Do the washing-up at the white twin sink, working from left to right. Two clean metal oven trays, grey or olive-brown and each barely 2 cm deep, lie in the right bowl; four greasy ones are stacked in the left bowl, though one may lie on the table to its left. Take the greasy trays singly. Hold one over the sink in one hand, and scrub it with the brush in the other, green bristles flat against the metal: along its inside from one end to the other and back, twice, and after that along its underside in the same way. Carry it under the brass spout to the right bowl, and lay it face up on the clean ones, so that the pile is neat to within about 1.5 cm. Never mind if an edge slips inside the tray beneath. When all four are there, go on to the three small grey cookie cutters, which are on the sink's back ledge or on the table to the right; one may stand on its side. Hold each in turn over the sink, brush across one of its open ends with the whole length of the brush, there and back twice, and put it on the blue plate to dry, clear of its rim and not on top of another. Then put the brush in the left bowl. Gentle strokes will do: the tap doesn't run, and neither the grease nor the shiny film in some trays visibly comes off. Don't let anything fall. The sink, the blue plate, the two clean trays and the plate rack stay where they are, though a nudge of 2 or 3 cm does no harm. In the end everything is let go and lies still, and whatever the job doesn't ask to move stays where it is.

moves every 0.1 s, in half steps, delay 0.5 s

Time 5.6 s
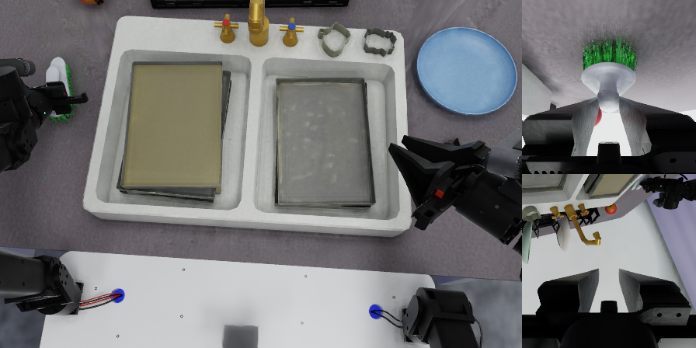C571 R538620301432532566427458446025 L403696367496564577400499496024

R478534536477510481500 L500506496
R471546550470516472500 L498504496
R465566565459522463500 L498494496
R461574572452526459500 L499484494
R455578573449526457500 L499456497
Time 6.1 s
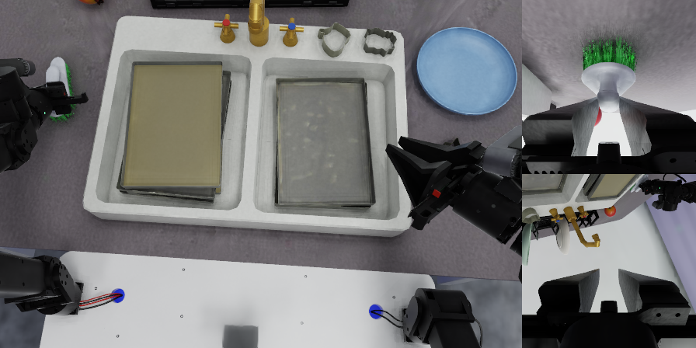C571 R536622302433536565426458447025 L403696366496564577400499496024

R454578571449526457500 L497432501
R451578561452524459500 L498410499500500500490
R446580554456524461500 L501404491497502501490
R434584539463520468500 L512408472490514501490
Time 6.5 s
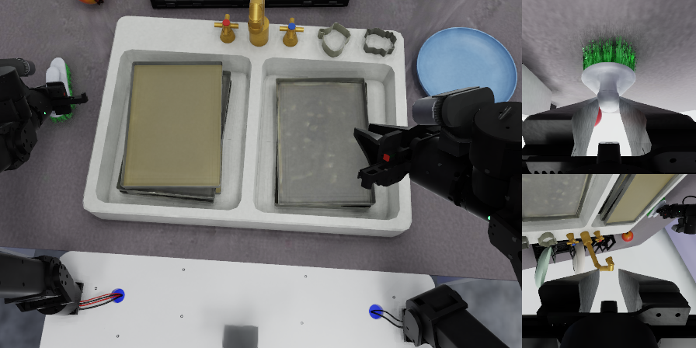C571 R527633314448564557414464463025 L403696366496565576400499496024

R424588528470520472500 L521416454485524502490
R413588515476518478500 L533428427477540503490
R408590512481518481500 L542434408472552504490
R412588514483514485500 L549446405470556503490
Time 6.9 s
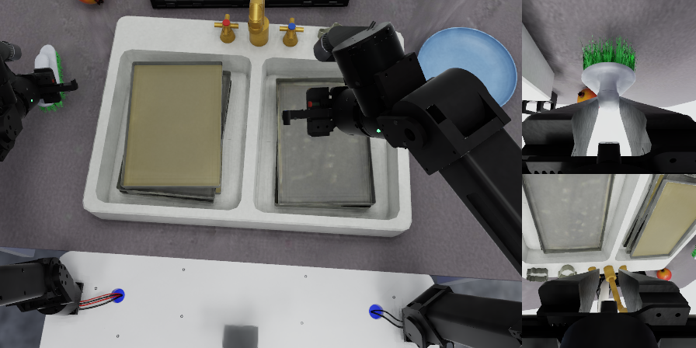C571 R514648329475590536403479485025 L403680366496564576400499496024

R415588520486512484500 L549456408470556503490
R437574527491506485500 L541470426476544501490
R455564527492498486500 L529480445484532499490
R483540525497494486500 L514492473491516499490
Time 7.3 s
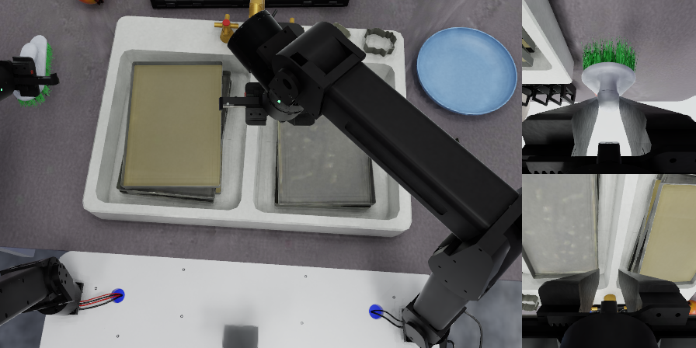C571 R496666334490597522400491497025 L408664355511572568402498518024

R498528522498492487500 L502496492497504501490
R502516513500496493500
R500512504499500497500
R500508500
